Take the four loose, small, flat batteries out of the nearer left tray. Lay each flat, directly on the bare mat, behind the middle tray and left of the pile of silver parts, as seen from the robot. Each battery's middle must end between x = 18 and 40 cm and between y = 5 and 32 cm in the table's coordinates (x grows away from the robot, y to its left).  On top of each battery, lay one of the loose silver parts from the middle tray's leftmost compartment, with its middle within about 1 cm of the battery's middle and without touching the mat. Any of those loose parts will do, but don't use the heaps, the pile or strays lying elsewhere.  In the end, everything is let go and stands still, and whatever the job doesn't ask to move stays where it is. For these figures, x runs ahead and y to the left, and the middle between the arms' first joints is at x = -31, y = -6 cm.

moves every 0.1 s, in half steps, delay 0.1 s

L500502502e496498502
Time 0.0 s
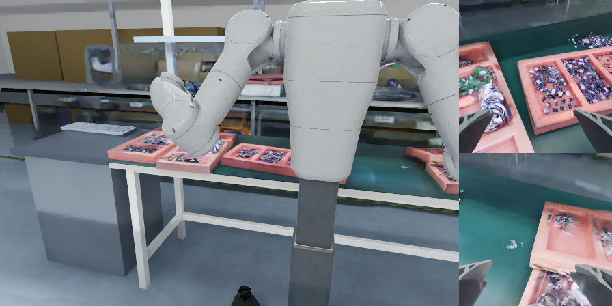C519 R688570512495561579600500506079e635552411 L485567548553558562576500435079e476541434

L500504504498504500500e486494507
L502510508494508502500e469486516
L501516512492512504500e457478523
L501524516490514505500e446470531
L499530518488516507500e437462540
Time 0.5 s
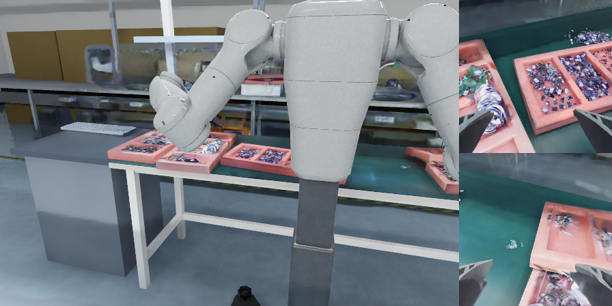C519 R688570512495561579600500506079e635552411 L485569550556561557572498431079e470538438

L497536518484518507500e433454550
L495542520479518511500e430446560
L489546519479518513500e434438570
L485548517477518515500e437430578
L477552517475516521500e447426587
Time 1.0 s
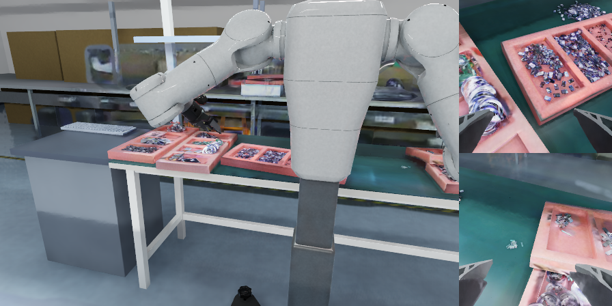C519 R688570512495561579600500506079e635552411 L485578556558572537560493421079e453525453

L471552518474516525500e456422596
L463548520474514525500e468420602
L455544521476514529500e482420605
L448538525480512531500e496422604
L446530529482512533500e508426603
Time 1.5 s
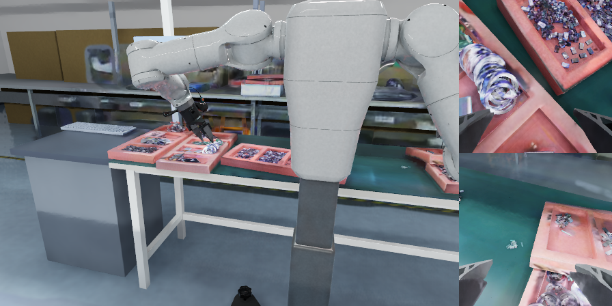C519 R688570512495561579600500506079e635552411 L476588562544589514552488415079e445505478

L444522535484510533500e520432601
L445512541488510533500e528440596
L449506543492510534500e535448586
L453494549496508530500e539452577
L461488550498508526500e542460569
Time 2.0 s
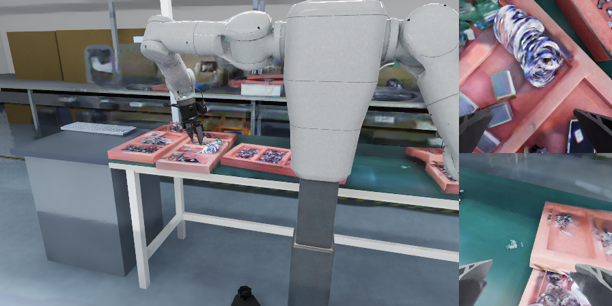C519 R688570512495561579600500506079e635552411 L464592572518598501547492412079e450489502

L467488544499506524500e539470556
L476490535499506520500e533478544
L484492527499504514500e526484532
L489494517499502510500e517492519
L494498508e506496506
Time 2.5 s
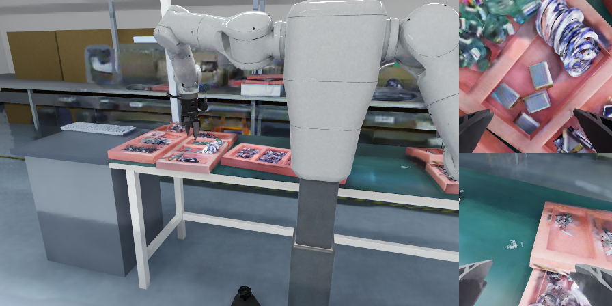C519 R688570512495561579600500506079e635552411 L459589582501600500543499410079e458483514

hold
hold
hold
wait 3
L498512496500488500466
L496524492500478500466
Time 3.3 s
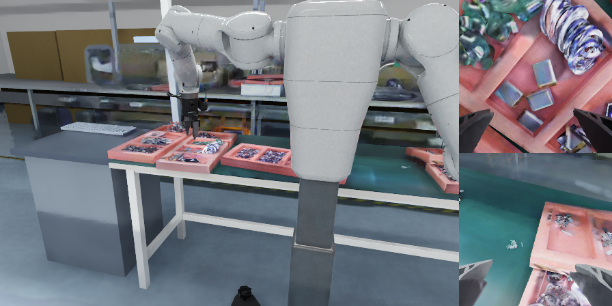C519 R688570512495561579600500506079e635552411 L458589583500600500544500410072e459483515

L497524490500480498480
L495522490500480498500
L495522490500478500500
L495524490498478500500
L498514492498488498500
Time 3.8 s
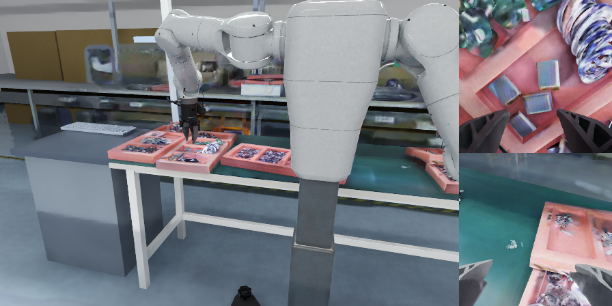C519 R688570512495561579600500506079e635552411 L457595581500600500561500421046e459485515

L496512494500488500500
L498514496500484500500
L499518490500484500500
L496516494500486500500
L500512492498490498500
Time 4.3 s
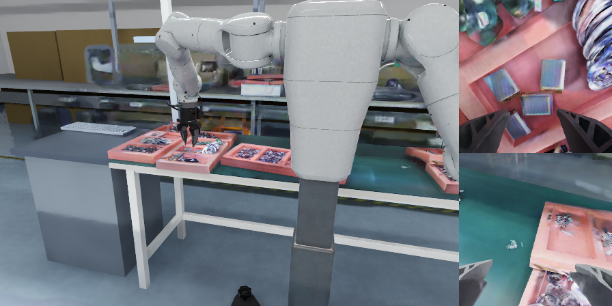C519 R688570512495561579600500506079e635552411 L456598580500600500571501429046e459487515

L498512496
L500510500
L502510500e511492511
L500510500e511490513
L496508500
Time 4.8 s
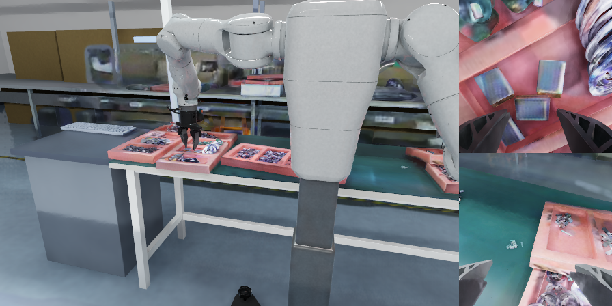C519 R688570512495561579600500506079e635552411 L457601579501600500573499432046e460488516

L496506500
L500508498
L500508500
L502508500
L502508500
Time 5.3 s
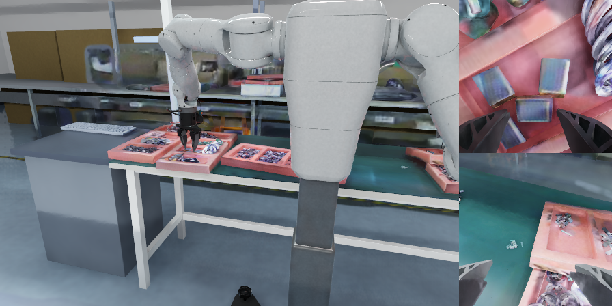C519 R688570512495561579600500506079e635552411 L456603579500600500573500432046e461488518

L502508500e509494511
L500508500e511492513
L496504500
L496504500
L500506502
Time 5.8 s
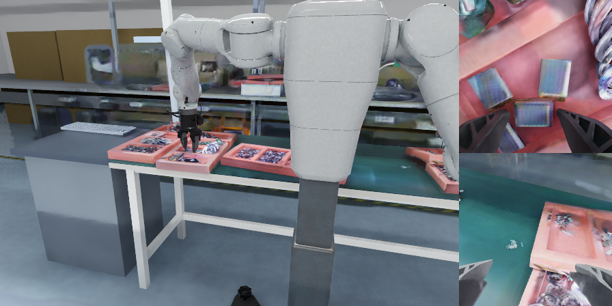C519 R688570512495561579600500506079e635552411 L456605579500600500573500432046e463487520

L500504500500500500460
L502502500502500500460
L500502498500500500464
L502502496500500498464
L502502496500500498464
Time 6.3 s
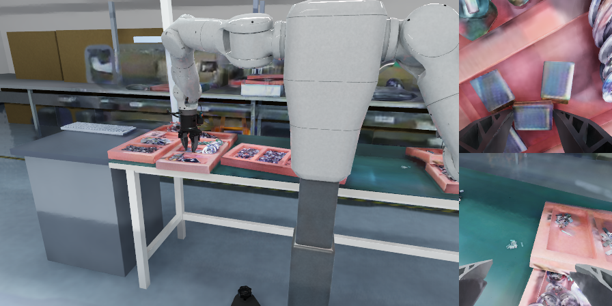C519 R688570512495561579600500506079e635552411 L456605580500600500573501432036e463488520

L500502496e504496504
L500502496e506496504
hold
hold
hold
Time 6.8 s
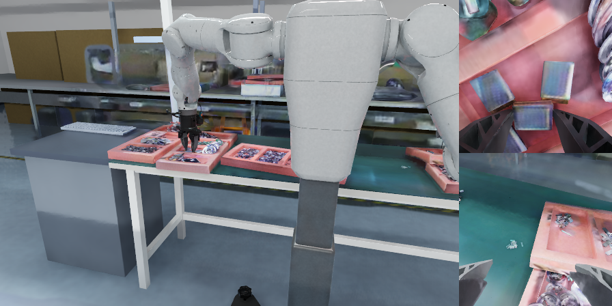C519 R688570512495561579600500506079e635552411 L456605580500600501573500432036e464486520

hold
L502488498e502490500
L502462500e498470494
L500436506e497454490
L501442510e497460490
L500470508e498480494
